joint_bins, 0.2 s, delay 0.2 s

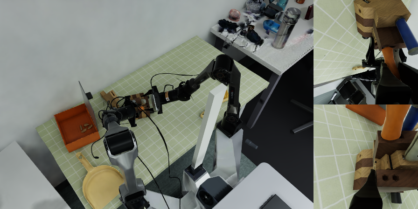R joints 33 103 -38 -13 -31 -35, 346 -36 91, 64 56 -52, 75 -33 57, 64. L joints -20 93 -50 -78 46 -11, 299 38 157, 19 -80 -56, 68 -31 67, 22. Camera -321 443 1147, 47 -39 -79, -64 -77 0

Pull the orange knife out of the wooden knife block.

128 128 128 128 128 128 133 129 107 132 143 134 107 30
